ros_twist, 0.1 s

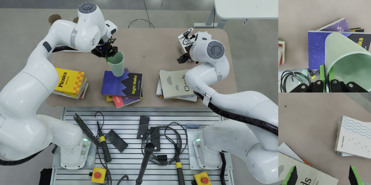R 420 -241 232, 54 11 -84, 51 -83 22, 87. L 370 179 260, 0 -8 -100, 1 -100 8, 7. Camera -215 16 1171, 40 0 -92, 0 -100 0

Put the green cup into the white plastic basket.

right_twist: {linear: {x: 0.000, y: 0.000, z: 0.000}, angular: {x: 0.00, y: 0.00, z: 0.00}}
right_gripper: {position: 0.087}
left_twist: {linear: {x: 0.096, y: 0.116, z: -0.002}, angular: {x: 0.00, y: 0.00, z: 0.00}}
left_gripper: {position: 0.000}
